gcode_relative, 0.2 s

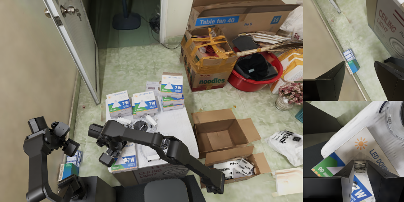R 165 133 62, -2 6 -100, 85 -53 -5, 15. L 218 384 116, 43 4 -90, -44 -86 -25, 48. Camera -120 -27 929, 55 -2 -83, -5 -100 -1

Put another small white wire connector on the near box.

T1 G91 G1 X1.1 Y-0.7 Z-0.4 A0.0 B0.2 C0.2 S29.8
T2 G91 G1 X0.0 Y0.0 Z0.0 A0.0 B0.0 C0.0 S49.9
